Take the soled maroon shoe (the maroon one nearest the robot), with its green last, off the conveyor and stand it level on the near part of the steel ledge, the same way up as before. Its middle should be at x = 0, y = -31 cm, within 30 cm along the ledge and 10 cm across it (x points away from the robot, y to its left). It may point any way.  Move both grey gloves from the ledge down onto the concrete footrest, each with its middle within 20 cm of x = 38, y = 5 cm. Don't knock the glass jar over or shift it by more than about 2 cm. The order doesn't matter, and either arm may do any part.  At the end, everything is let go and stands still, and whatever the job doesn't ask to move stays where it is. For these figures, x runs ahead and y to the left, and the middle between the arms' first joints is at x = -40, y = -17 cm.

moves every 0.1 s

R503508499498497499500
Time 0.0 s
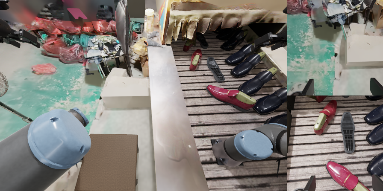C556 R641582376503587548600498498088 L370580378498588548600502500087

R506516497496493498500
R514537494492484496500
R521555492488477495500
R529574489484469493500
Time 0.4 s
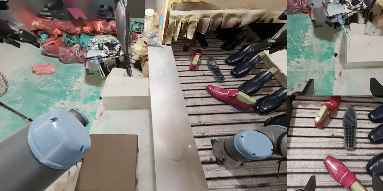C556 R644589375501590543599495509088 L370580378498588548600502500087

R534587487481463492500
R537595485479460491500
R539599484478458491500
R539600483478457491500
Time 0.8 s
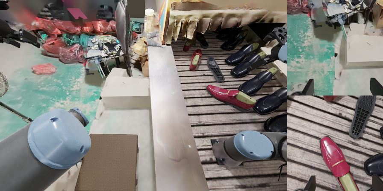C556 R652611372497596527591492541088 L370580378498588548600502500087

R540599483478457491500
R536590484479461492500
R533582485481465493500
R526565488485473495500
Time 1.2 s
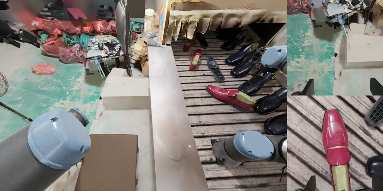C556 R661633368498600508572496570088 L370580378498588548600502500087

R520550490489479496500
R513533493493486497500
R508520496496492498500
R505511498497495499500
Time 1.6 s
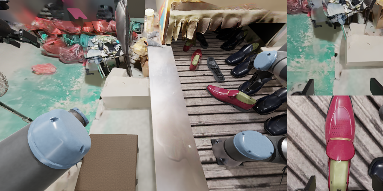C556 R664642366500600501561499579088 L370580378498588548600502500087

R503505499
R502503500
hold
hold
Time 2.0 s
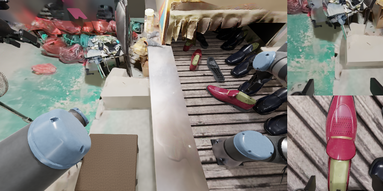C556 R665644366500600500560500580088 L370580378498588548600502500087

hold
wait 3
R499507500
R499515500501501500500
R498532501
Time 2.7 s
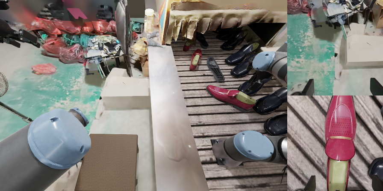C556 R665645366500600500560500580088 L370580378498588548600502500087

R497547501500502500500
R497556501
R497560500
R498560500
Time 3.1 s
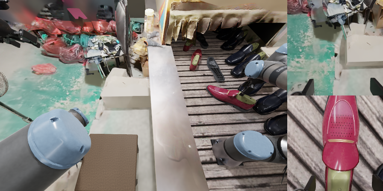C556 R664657367500600500561500579088 L370580378498588548600502500087

R498559499
R499551499
R499543499
R499529498500500500493
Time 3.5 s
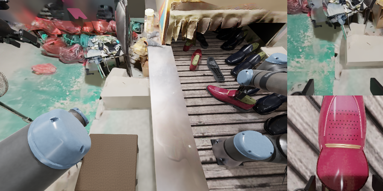C556 R664669367500600500561500579088 L370580378498588548600502500087

R499517498500500500493
R499508498500500500487
R500503499500500500487
R500500499500500500486
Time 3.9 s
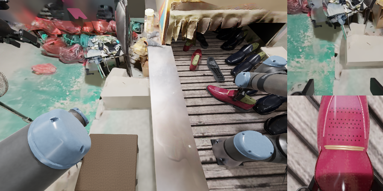C556 R664672367500600500561500579079 L370580378498588548600502500087

R500498499500500500488
R500497499500500500460
R500496499500500500460
R500496500500500500460
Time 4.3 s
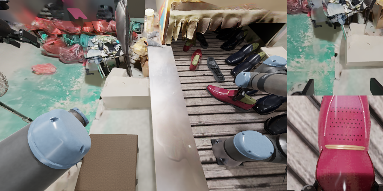C556 R664672366500600500561500579068 L370580378498588548600502500087

R500497500500500500460
R500497501501500500460
R500498501501500500460
R500498501501500500460
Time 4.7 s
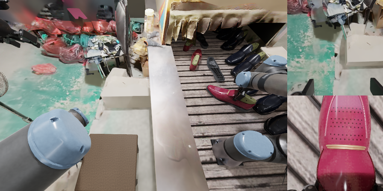C556 R664671366500600500561500579067 L370580378498588548600502500087

hold
hold
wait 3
R500492499
R500482499
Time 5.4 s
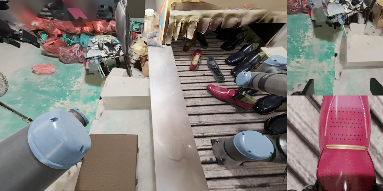C556 R664670366500600500561500579067 L370580378498588548600502500087

R500459499
R500437501
R497417501
R495403501500501500490
